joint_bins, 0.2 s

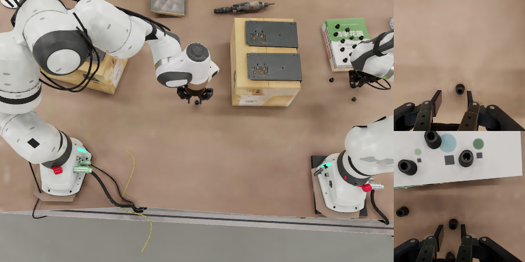R joints -3 8 -11 -157 7 164 -20, 375 -627 31, 0 0 -100, 2 -100 0, 32. L joints -40 28 -21 -126 20 150 -76, 260 47 33, 0 1 -100, 2 -100 -1, 44. Camera -278 22 1205, 33 1 -94, 5 -100 1

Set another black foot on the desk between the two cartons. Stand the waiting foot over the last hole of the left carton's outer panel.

127 130 130 128 129 130 127 95 127 129 129 128 129 129 128 127
